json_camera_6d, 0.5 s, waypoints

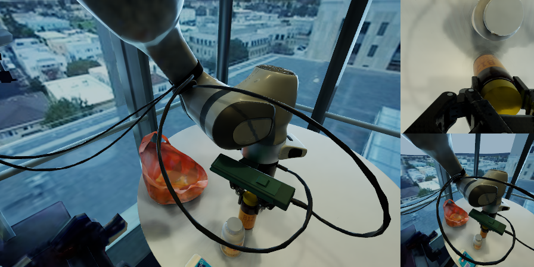R 128 185 508, -2 85 52, -78 -34 53, 46. Camera 516, 0 -85 -53
{"arm": {"position": [0.128, 0.185, 0.508], "rotation": [-0.628, 0.397, -0.669, -0.778, -0.342, 0.527], "gripper": 0.046}}

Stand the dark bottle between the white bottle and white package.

{"arm": {"position": [0.134, 0.190, 0.514], "rotation": [-0.644, 0.405, -0.649, -0.765, -0.337, 0.549], "gripper": 0.006}}
